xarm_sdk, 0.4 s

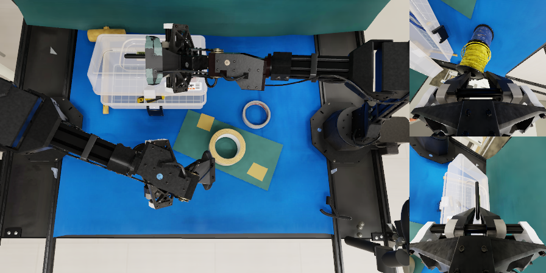R 149 109 211, 40 68 -61, 84 -1 54, 10. L -130 133 163, 21 52 -83, -96 -5 -27, 42. Camera -175 10 793, 20 -4 -98, 0 -100 4
right.set_servo_cartesian([148.6, 108.7, 210.7, 138.9, -35.5, 116.0])
right.set_gripper_position(137)
left.set_servo_cartesian([-130.4, 133.1, 162.8, -161.7, 29.5, -77.7])
left.set_gripper_position(576)

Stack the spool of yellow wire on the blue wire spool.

right.set_servo_cartesian([124.4, 110.8, 187.0, 132.2, -31.2, 121.4])
right.set_gripper_position(0)
left.set_servo_cartesian([-130.4, 133.0, 162.2, -161.7, 29.5, -77.7])
left.set_gripper_position(588)
